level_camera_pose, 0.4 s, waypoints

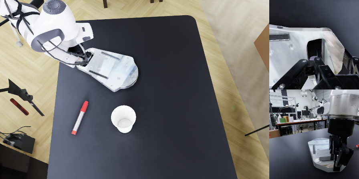R -249 818 569, 1 99 11, -88 -4 47, 41. Camera 836, 0 89 45, 100 0 0
R438704392501599511412496547041

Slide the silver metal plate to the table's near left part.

R433704389505599509411500545006
